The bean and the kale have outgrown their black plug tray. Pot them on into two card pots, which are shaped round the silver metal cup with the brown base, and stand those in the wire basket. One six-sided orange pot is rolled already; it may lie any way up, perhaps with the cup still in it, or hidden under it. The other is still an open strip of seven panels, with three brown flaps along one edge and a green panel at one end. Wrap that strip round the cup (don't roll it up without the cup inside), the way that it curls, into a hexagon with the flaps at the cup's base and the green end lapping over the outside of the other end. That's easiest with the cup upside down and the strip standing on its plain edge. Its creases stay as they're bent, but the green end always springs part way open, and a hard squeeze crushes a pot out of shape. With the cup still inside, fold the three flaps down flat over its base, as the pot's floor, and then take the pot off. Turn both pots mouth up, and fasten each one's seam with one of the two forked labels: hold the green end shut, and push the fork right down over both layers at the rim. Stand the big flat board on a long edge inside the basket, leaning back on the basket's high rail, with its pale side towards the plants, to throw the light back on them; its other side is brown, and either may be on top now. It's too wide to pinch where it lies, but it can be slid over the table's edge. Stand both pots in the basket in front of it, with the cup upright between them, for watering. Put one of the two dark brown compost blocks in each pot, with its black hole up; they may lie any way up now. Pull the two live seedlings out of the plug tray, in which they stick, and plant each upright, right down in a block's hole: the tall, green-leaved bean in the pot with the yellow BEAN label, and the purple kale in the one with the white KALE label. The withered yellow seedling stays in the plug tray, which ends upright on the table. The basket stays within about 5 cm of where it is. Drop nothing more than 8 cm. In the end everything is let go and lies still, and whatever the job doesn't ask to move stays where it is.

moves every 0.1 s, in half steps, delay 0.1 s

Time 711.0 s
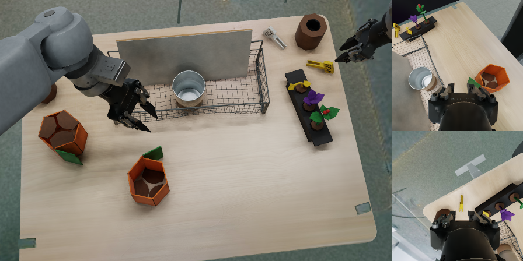C571 R580751384467594513459499409031e614617306 L472739335548586484464503407033e394640278

L486502475495494492500
L496496482495496492500
L492496481495492492500
L484502481495492494500
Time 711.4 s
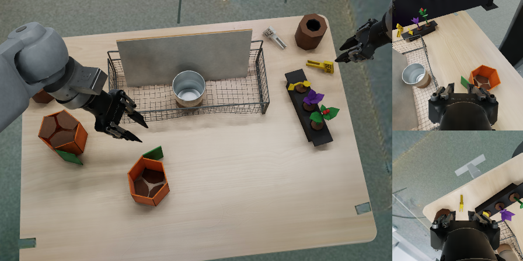C571 R580751384467594513459499409031e614617306 L469739331554582483469501405033e390641272

L491500483497494494500
L495498488497496494500
L491498487497496494500
L491500487497496494500
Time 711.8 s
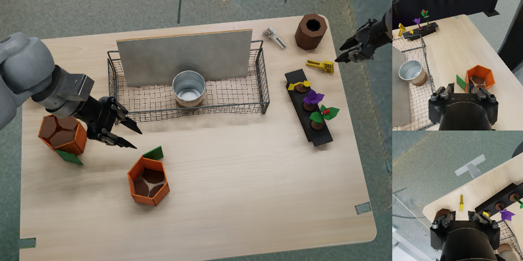C571 R580751384467594513459499409031e614617306 L466739327559579484474500404033e386641267

L489500487496494496500
L495500492
hold
hold
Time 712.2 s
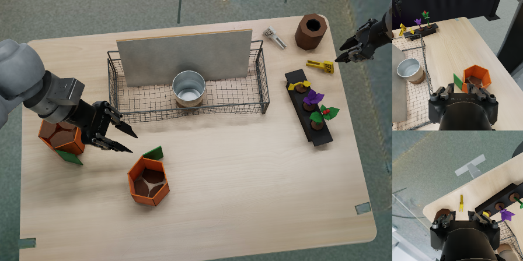C571 R580751384467594513459499409031e613617306 L464739325561577484476498403033e385641265

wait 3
R500530498498502500500 L519516492500494498500
R500558496 L533530485500490498500
R501550492 L526526480498494500500
R498540500 L513522489
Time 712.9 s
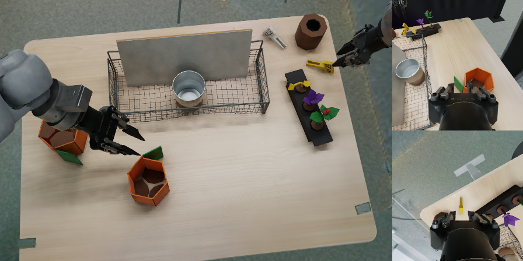C571 R580757383467594512458497409031e611622307 L468742324563577487481499402033e385642264

R493534511 L510524497
R490538505 L509528493
R492532503 L504526494
R497516506 L500516500
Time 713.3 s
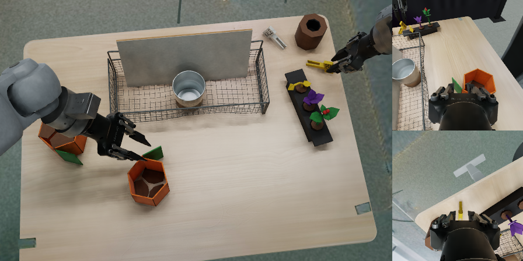C571 R578764384467594512458497409031e608628309 L471746322563577487481499402033e386644264

R497512506 L500514500
R497512506 L500514500
R494516501 L502516496
R496512502 L500512498
